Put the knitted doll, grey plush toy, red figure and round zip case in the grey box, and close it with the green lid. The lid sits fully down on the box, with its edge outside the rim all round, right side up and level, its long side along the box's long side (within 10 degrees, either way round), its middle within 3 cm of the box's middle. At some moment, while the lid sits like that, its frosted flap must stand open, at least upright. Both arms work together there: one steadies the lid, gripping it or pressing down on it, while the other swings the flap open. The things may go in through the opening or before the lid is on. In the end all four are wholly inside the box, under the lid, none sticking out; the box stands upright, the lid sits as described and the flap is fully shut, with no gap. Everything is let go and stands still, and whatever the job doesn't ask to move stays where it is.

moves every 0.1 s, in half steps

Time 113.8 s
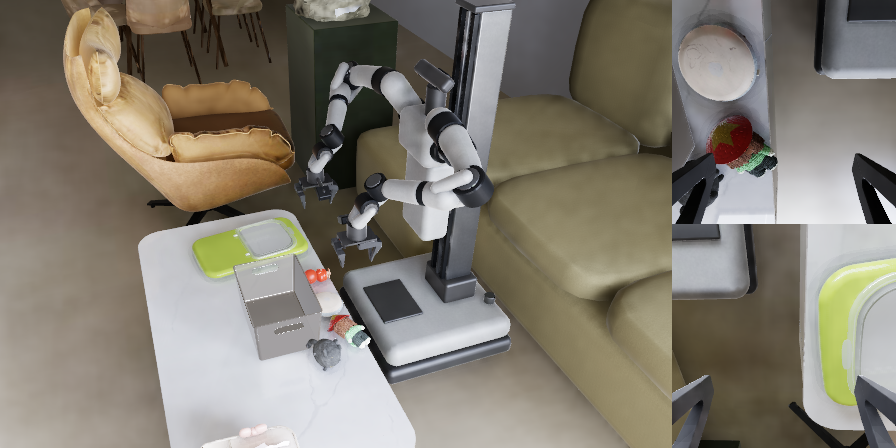C534 R485783692502600502405502468089e515694760 L516779608501600502594499533087e585692573

L495506479501502504500
L494512457498502510500
L489526415498500518500
L487536391498502523500
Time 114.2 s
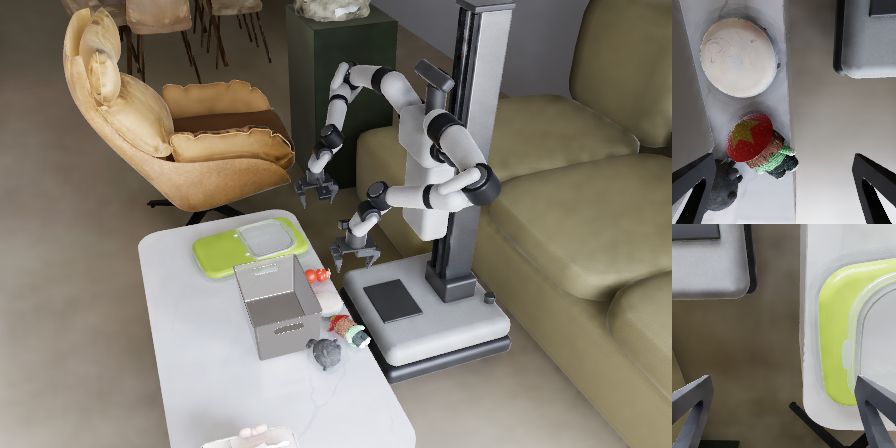C534 R485783692502600502405502468089e515694760 L513782599490599503595509529087e589690573

L486540369497500526500e538476507
L487540372499502527500e526484505
L485536371499504527500
L479534371498504529500
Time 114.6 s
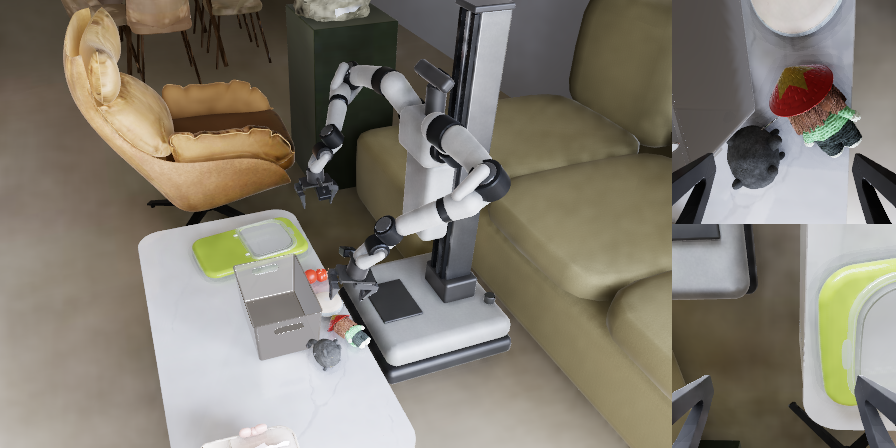C534 R485783692502600502405502468089e515694760 L507789575469595504592529525087e594689573

L488542381499504525500
L491542390500504523500
L490530422499504519500
L493524450500502513500
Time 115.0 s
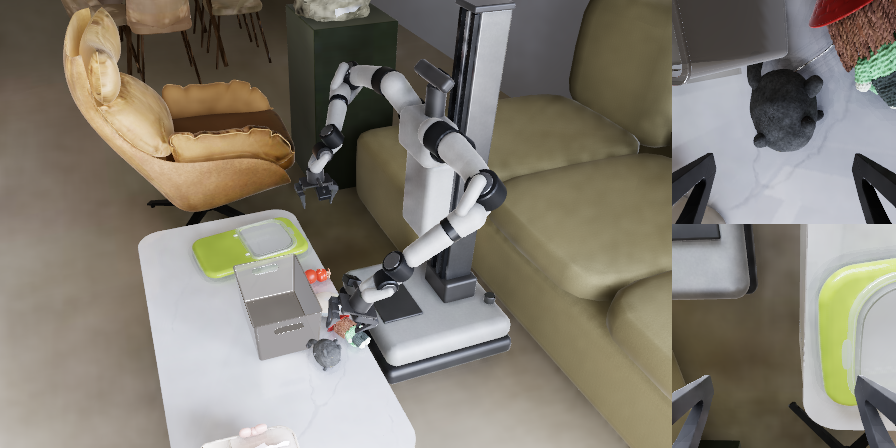C534 R485783692502600502405502468089e515694760 L505795554455589505587543523087e592694571

L495512483500502506500
L499504491
hold
hold
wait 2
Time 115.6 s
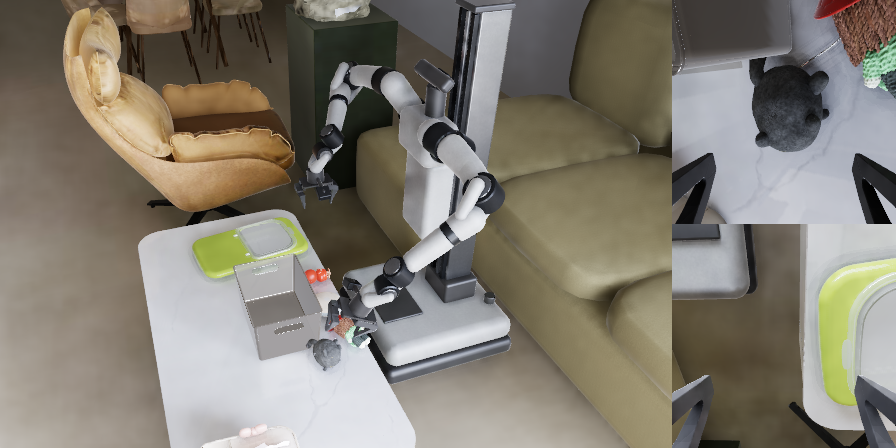C534 R485783692502600502405502468089e515694760 L504796553453588505587545522087e591696571

hold
hold
R499506485497486501500 L493518502
R498510470495472502500 L484536503
R501518445493452502500 L472558507503498499500
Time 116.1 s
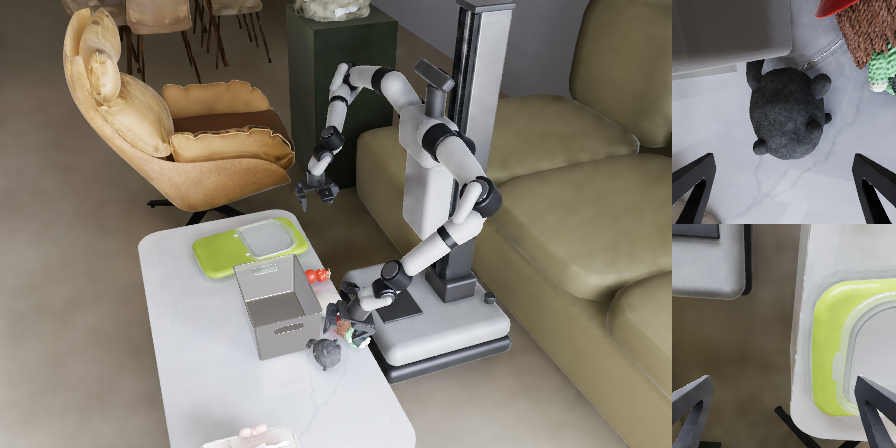C534 R485784688501600500411501455089e514695759 L502800553453588505587545522087e589700571

R497524427490436505500 L465568508
R499528416490428505500e469512463 L468564507
R499528415490426505500e465514457 L473558509
R493522410486424508494 L477548504
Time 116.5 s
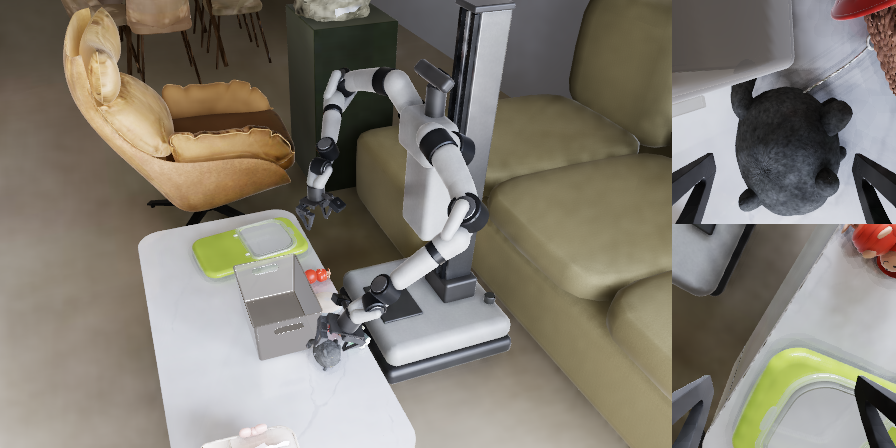C534 R485790672500600492444494417088e508698752 L496812554453588505586545523087e583711571

R493522408486424508494 L479542505
R496528411487426506494 L487524506503498499460
R501532409488426504500 L496510505503498499460
R504530412488428504500 L500500500501500498460
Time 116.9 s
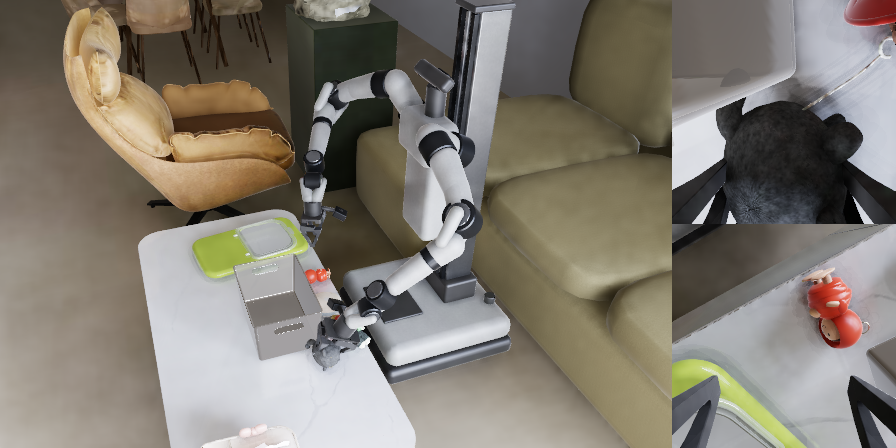C534 R484795655502599484496484401081e501705742 L494816555453588505586545524059e581715571

R506528415488432504500 L501500498500500500460
R505520434491448501500 L501500498500500500460
R505514451494464500500 L501500498501498498460
R503506474496482501500
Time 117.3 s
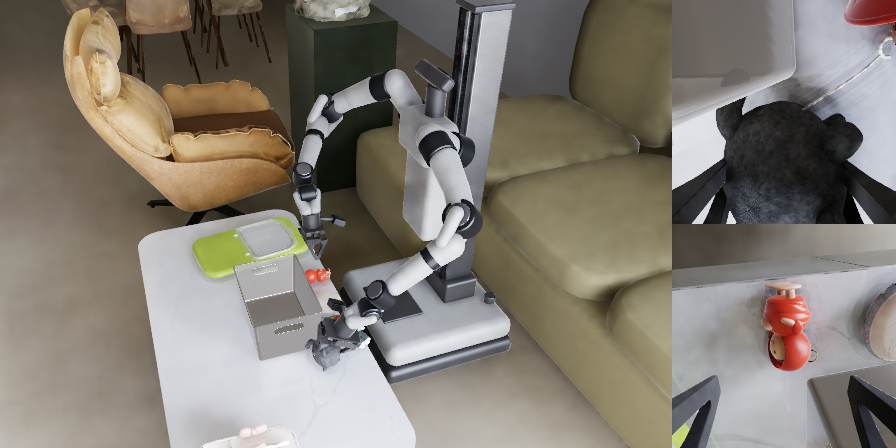C534 R484799644506598480528480406081e497711732 L494816555453588505586545524059e581715571

R504504489
R503502497 L511478498
L522458497
L537422492
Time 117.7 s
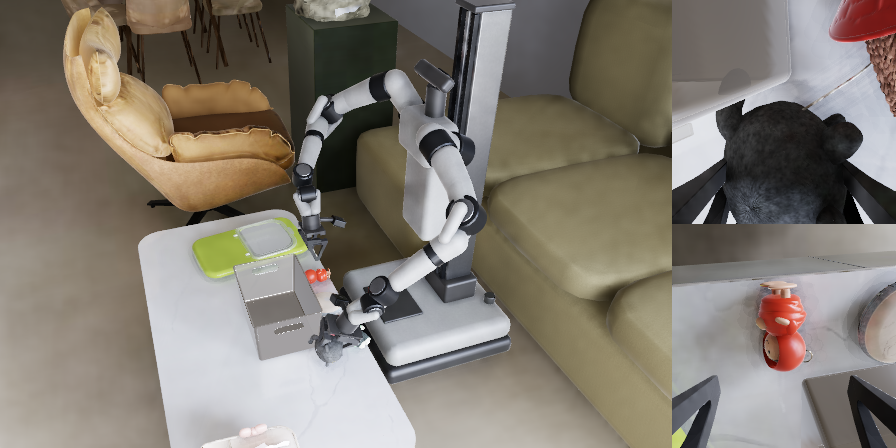C534 R484799643506598480529479407081e497712731 L497811556453588507586544524059e584710571

L543400486
L543384486
L544380491
L536408494
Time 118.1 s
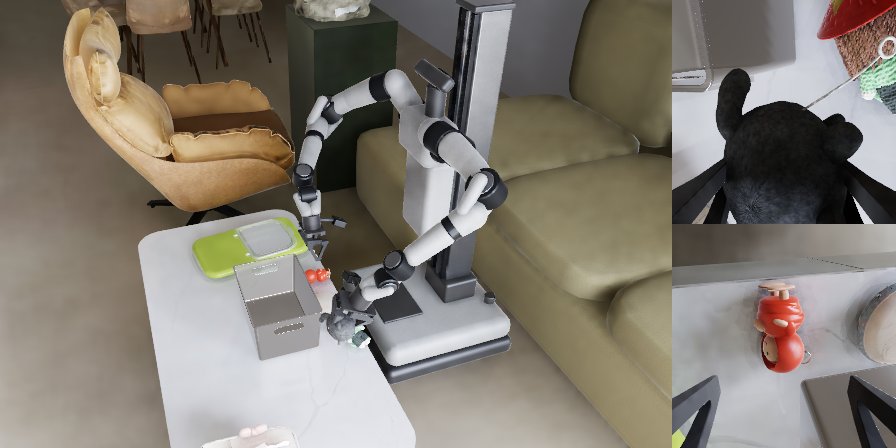C534 R485799643506598480529479407081e497712731 L504790556453588506586545524059e593693572

L525434494
L516470497
L508494507
L503500503
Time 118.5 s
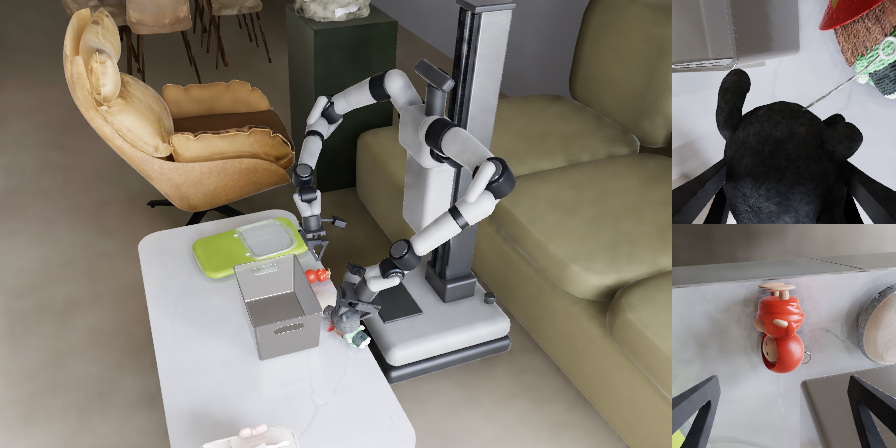C534 R485799643506598480529479407081e497712731 L507784555453588504586545524059e597687573

L502500505
L502500505
L502500505
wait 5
R501520498500498500500 L489480502
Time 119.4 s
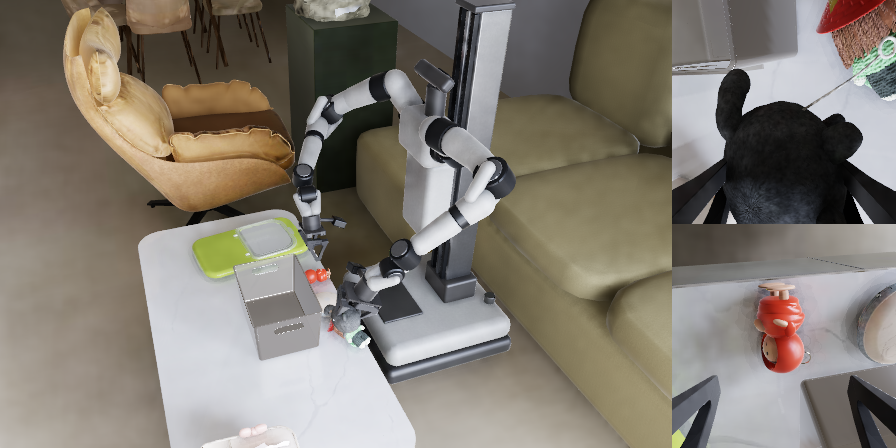C534 R484800643506598480530479407081e497713730 L507784555454588505586544524059e596686573

R501538496499496502500 L478458507499498497490
R508558495500494500500 L440446518494496493490
R512566491500492500500 L406444523493494491490
R514564490 L373464543495494492490
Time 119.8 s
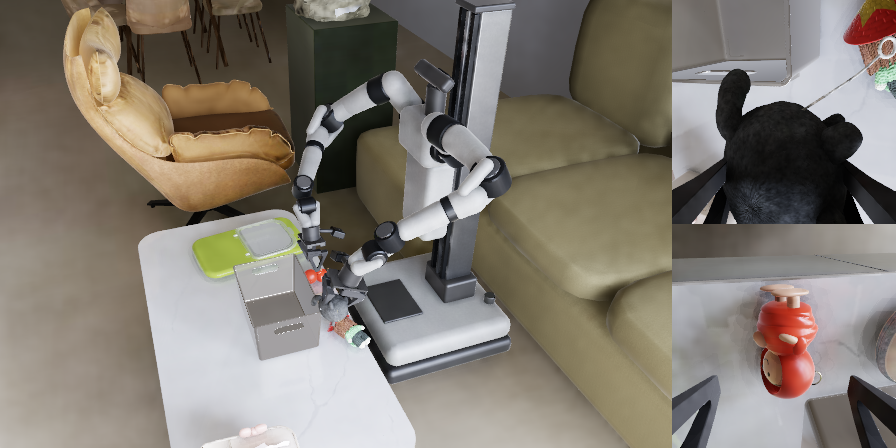C534 R484810642505598480533479408081e497719727 L496775558460592500588539527059e592687573

R515558488 L364488557495494490490
R511546487 L363502559494494487490
R510540491 L366504551495494485490
R507522494499500497460 L379510545495494490490
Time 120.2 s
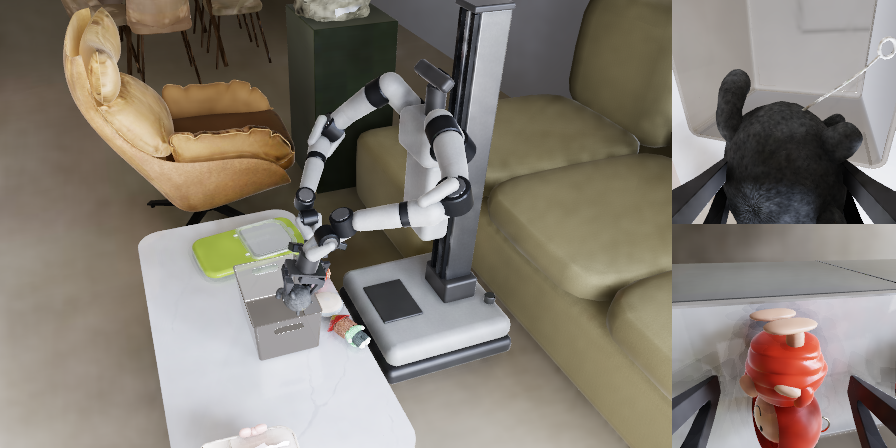C534 R486819640506598480534479408073e497725723 L471775567470595494590530530059e572700573

R505508498501500498460 L398522541496496494490
R500500500500500500460 L436560530498498495490
R500498500500500500460 L462586518
R499500502500500500460 L484616509
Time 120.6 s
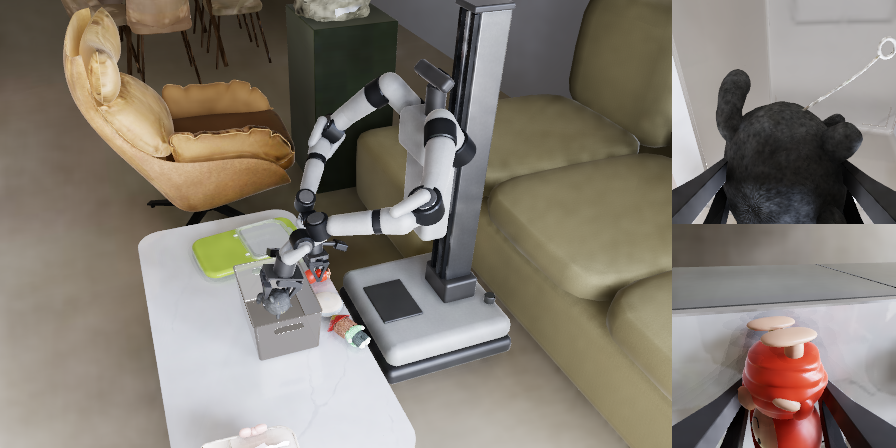C534 R486820640507598480534479408042e498725723 L459787571474596492591527532059e557711578

R499500502500500500460 L492632504
R499500502500500500460 L495620507
L496602511
R498478506 L493570508
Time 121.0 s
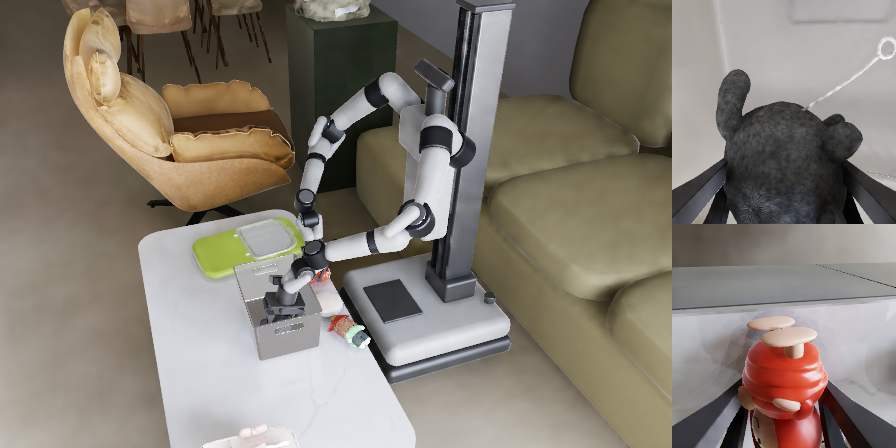C534 R486820640507598479534478408042e497724723 L460810572475597492591526532059e553723582

R497456509 L490550503
R491420514 L489524502499500504530
R487400519 L490508503499498504530
R487388519 L493500502499500504526
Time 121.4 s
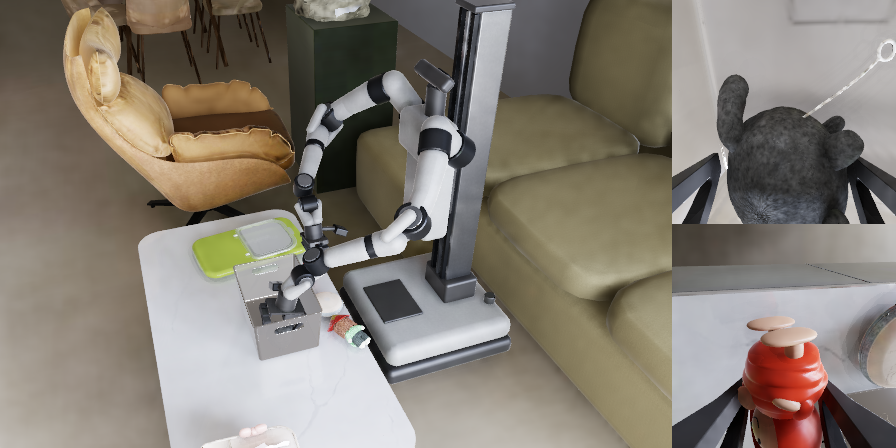C534 R486804641508597479534477409042e496716728 L460815572475597492591526532082e552726584

R489388517 L494500500499500504508
R490412511 L494498500
R489436507 L494498498
R495470507 L496474499
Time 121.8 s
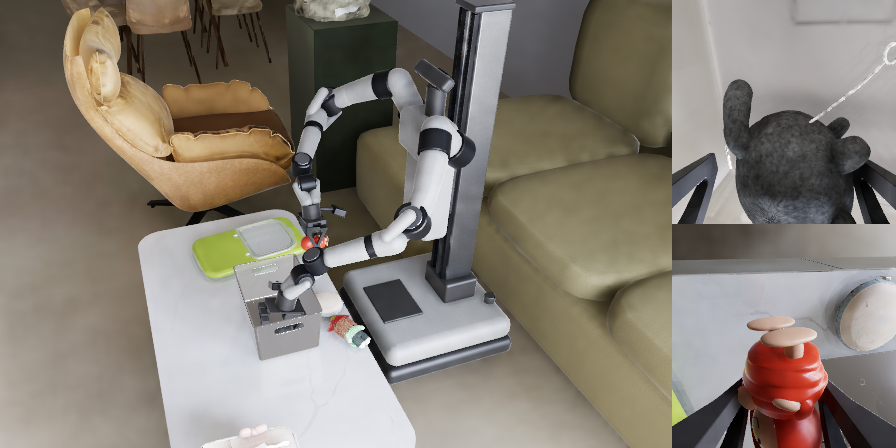C534 R485788642507597479534478409042e496706732 L459814572473596492591528532084e552725584

R500490506 L498452499
R499498504 L499408496
L504378489
L505366487
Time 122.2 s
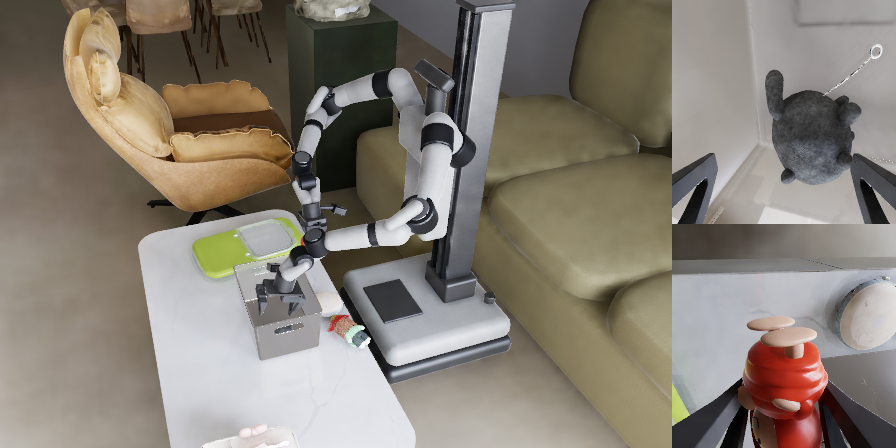C534 R485788643507598479534478409042e497705732 L458795573472596492590529531084e556716579

L509374488
L536412494501490496500
L559438500504484495500
L594480505507478494500
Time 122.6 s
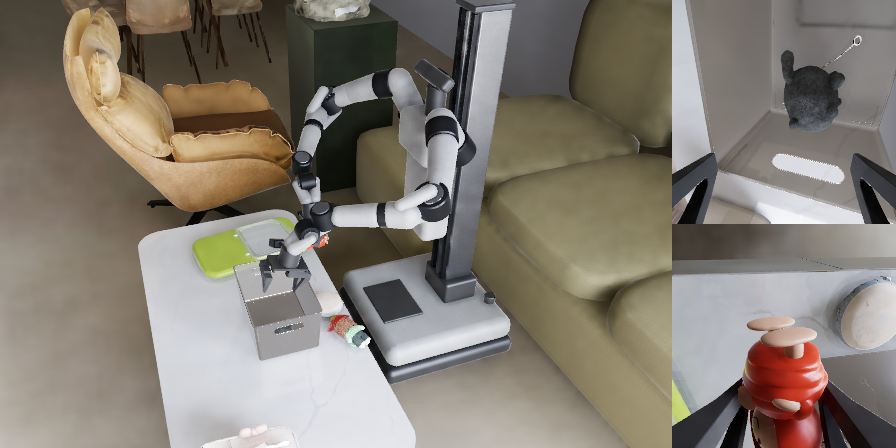C534 R485788643507598479534478408042e497705733 L464777574473596492588528538084e563704575

L614500503507472494500
L631512503508466496500
L643522505510462495500
L643544505508464495500
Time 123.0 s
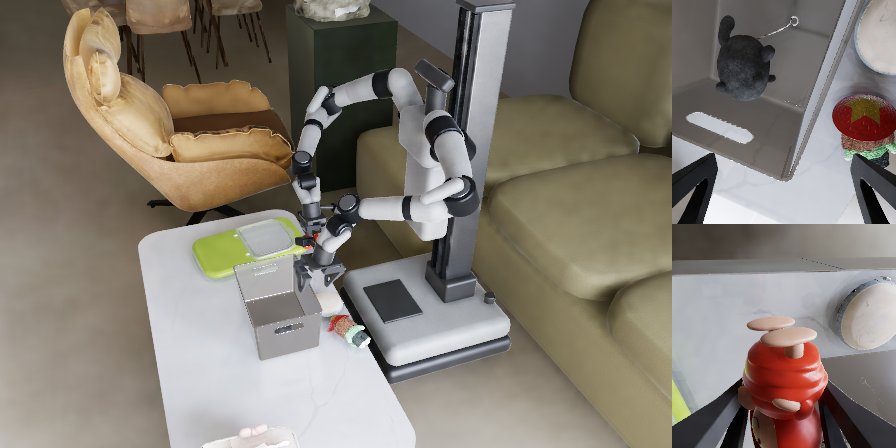C534 R485788643507598480534478408042e497705733 L489779577475597492577524559084e578698571

L637562503508466495500
L611578505507472494500
L587582502505478493500
L556568504503486497500
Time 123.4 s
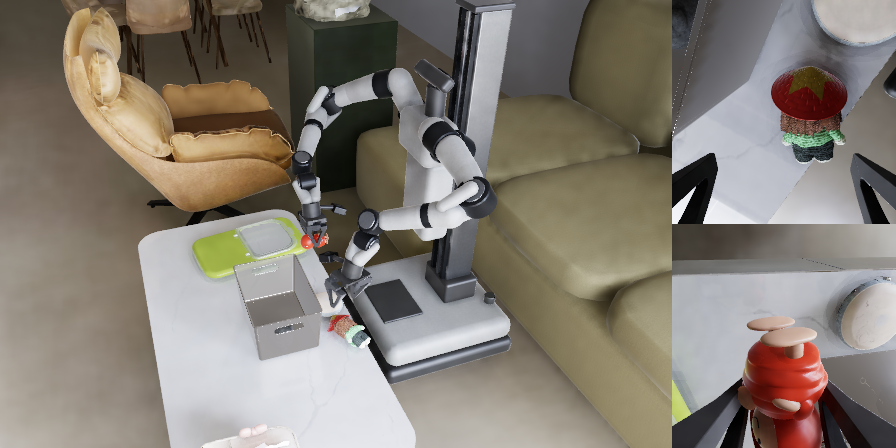C534 R485788643507598480534478408042e497705733 L508792578479597492566521572084e587699570

L545558506505490498500
L522532504
L511514500
L505504498
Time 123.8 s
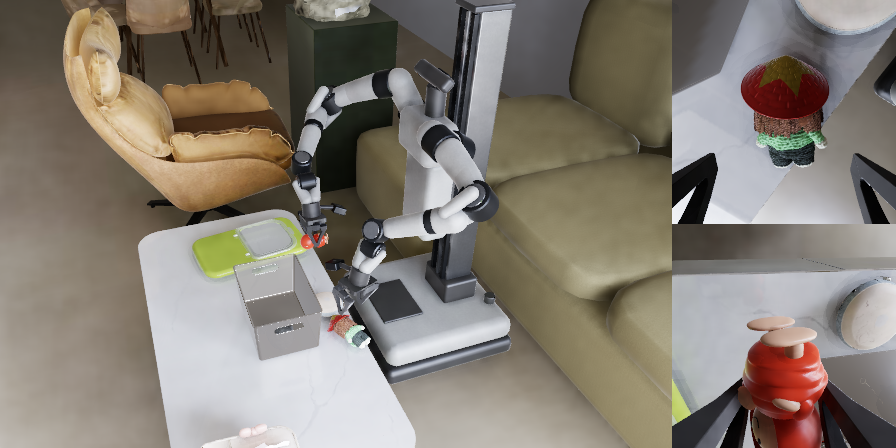C534 R485788643507598480534478408042e497705733 L511798579479598493564519575084e588701570

L503502497
L503502497
hold
hold
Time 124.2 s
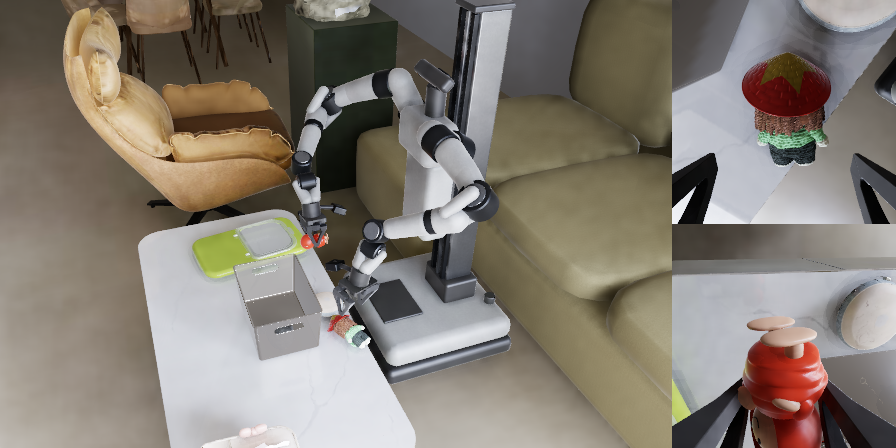C534 R485788643507598480534478408042e497704733 L512798579479598493564519575084e588702570

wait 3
R493478491500512500490 L499518502500498500500
R485456482498524499490 L499536502500496500500
R463448457494546498490 L497560508503494499500
R447454442493566495490 L493570512504494499500
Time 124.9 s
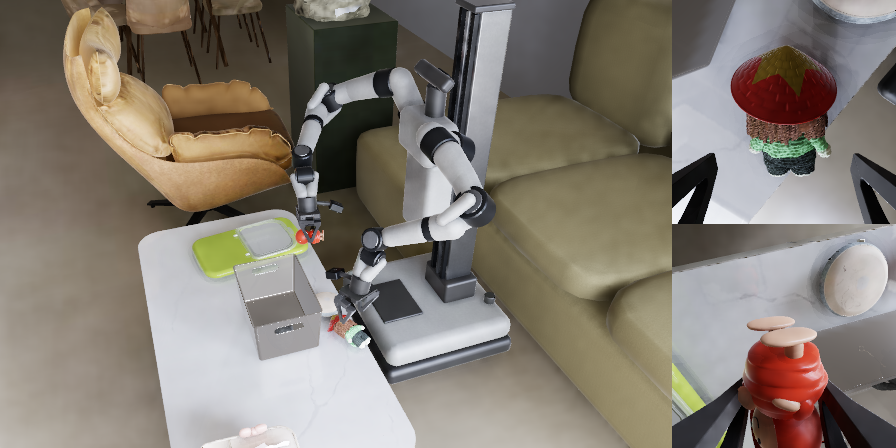C534 R479780638503597476509476403042e496703732 L512806578480598492561518577084e586707570

R444476433494574493490 L488564509
R450488420492572493490 L485556505
R454502417490572492490 L482544502
R450508420491574490490 L484538503
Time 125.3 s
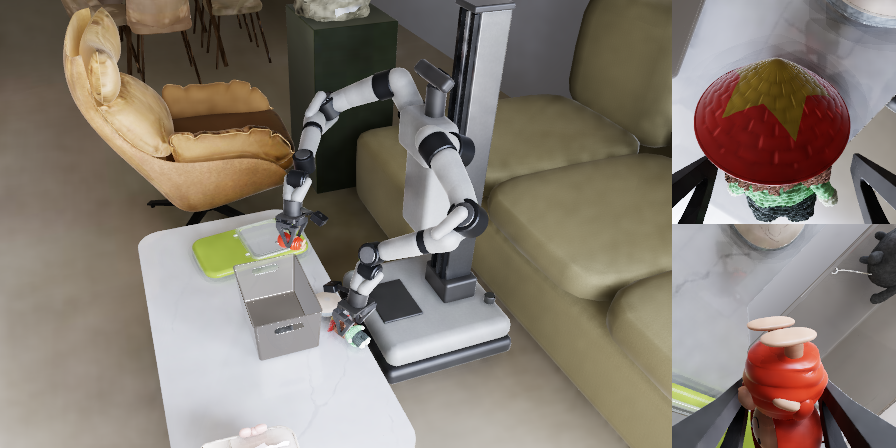C534 R466776624492596472457472415042e494708722 L511817577481598493560518578084e584715571

R451506418491576490490 L487520506502500501460
R451504414490574492490 L492506505502500501460
R457514414490570492490 L494498504499502502460
R459526419490566492490 L496500505500502500460
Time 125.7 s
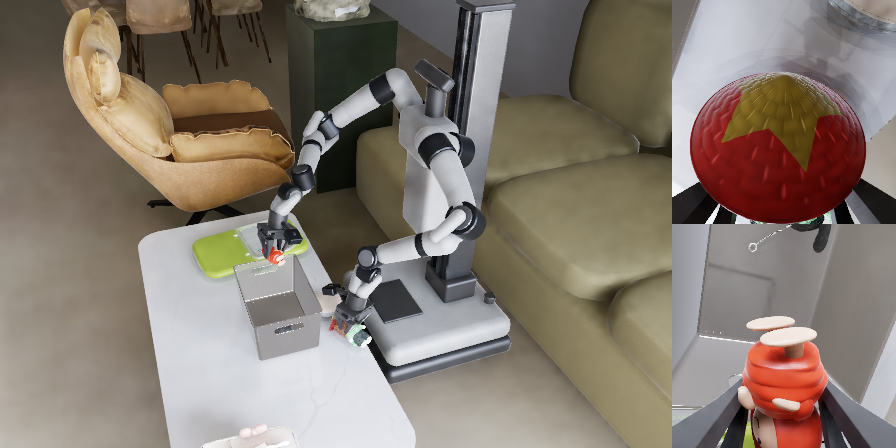C534 R453778610482595474417471452042e494717704 L510819578480598493559518578050e583717572

R476558438494548493490 L497500503500500500460
R487582453495532496490 L495498502500500500460
R500612477497516497490 L497500503502500501460
R508628490499506497490
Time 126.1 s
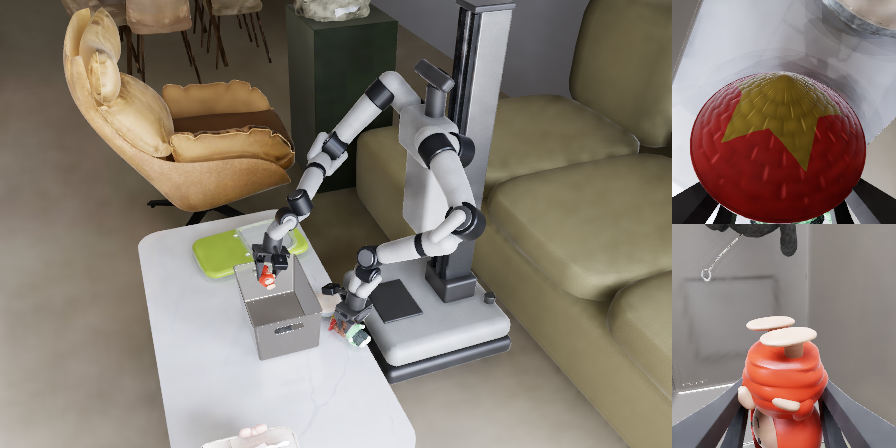C534 R449795603478594475409471470042e500726689 L510819578480598493559518578050e583716571

R510620495 L504478501
R510604495 L509456503
R512572490 L514422503
R510552489 L515400495
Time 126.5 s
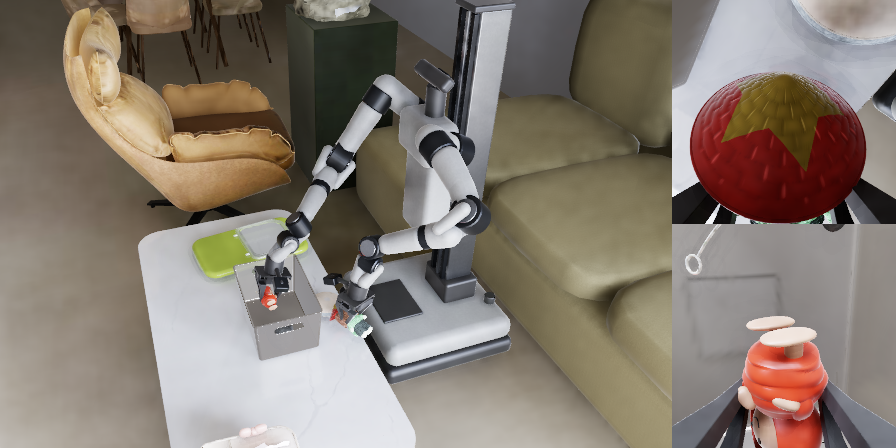C534 R449813603479595475408472471042e504733683 L511809580480598495560517578050e585710571

R508528490500500500523 L512388491
R507510494500500500523 L510386491
R505500493499498502521 L511412493
R503502497 L508438496
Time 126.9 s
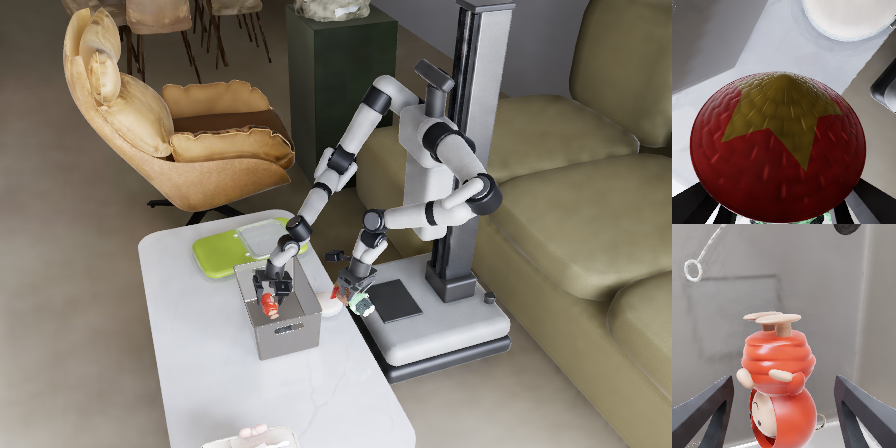C534 R450815603479595475408473471063e505733681 L512789579478597493560519578050e590696571

R503502497 L509472499
R503502497 L506490500
R503480499 L504498499
R502456501 L504498501
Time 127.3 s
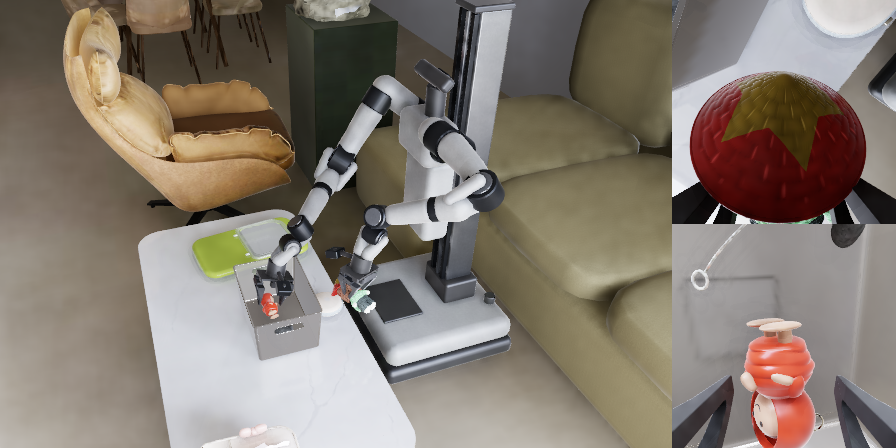C534 R451813601479594474409472470064e504733683 L512787579479597493560519578050e591694571

R497414503 L504498501
R490386509
R490378511
R491384514502498501500
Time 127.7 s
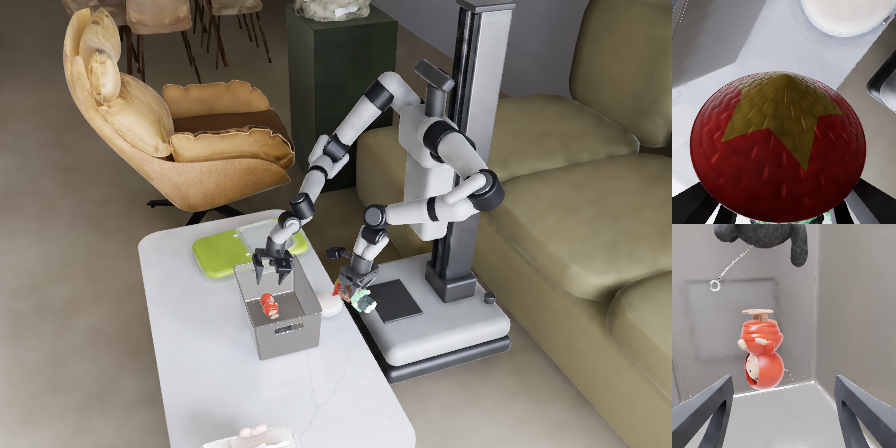C534 R452791601480594474409472470064e499726690 L513787579479598493560518578050e591694571

R494416538506488500500 Le494488504
R496438558508478503500 Le494488504
R500474600512462502500 L489496496
R501496630514448503500 L487496500
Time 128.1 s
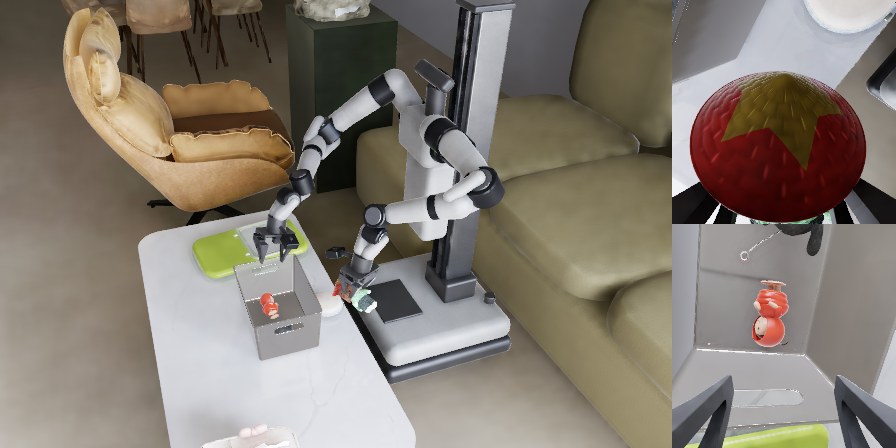C534 R454780612485595473420472447064e494717705 L513786579480598493559518579050e591692571

R499508653518444504500 L502506505
R498510657518444504500 L505506504
R504506651518442502505
R503504648518442504505 L498498495
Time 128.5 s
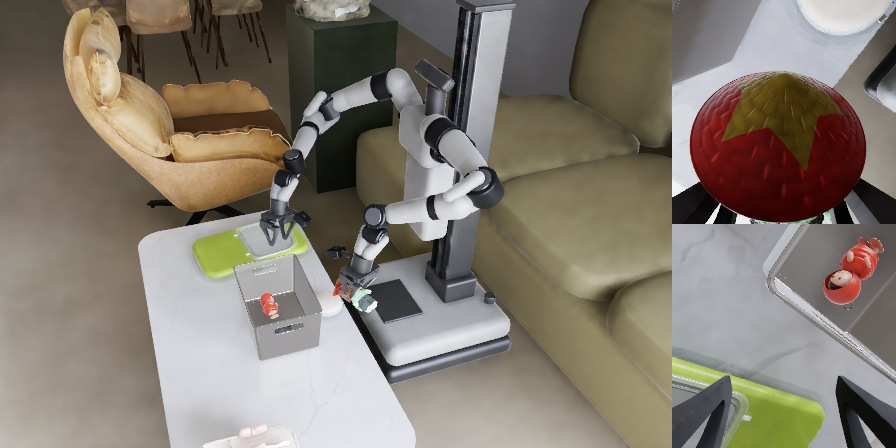C534 R457781640494597478452478415066e496707730 L513787580480598493560517578050e590692572

R503504648517440506505
R506506647516440504500
R506508645516440504500
R505512643515442506500
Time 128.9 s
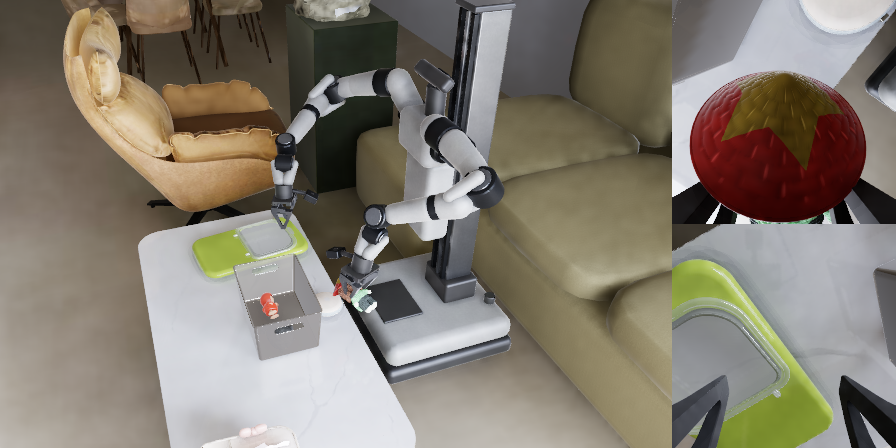C534 R460783667499599487497487401070e501699744 L513787579480598493560518578050e590692572

R503532637515446506500
R504546629514450503500
R508560607513456500500
R511568593511462500500 Le494490504
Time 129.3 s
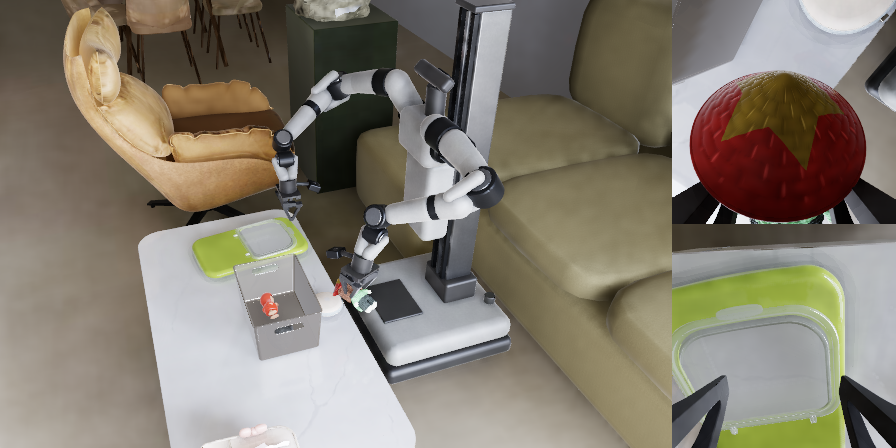C534 R462793691499600496534496406070e504699749 L514787580480598493560517578050e590692572

R509568569506472500500 Le494490504
R508568558506480500500 L494494498
R505556532504490499500 L492494499
R502546513 L505504504
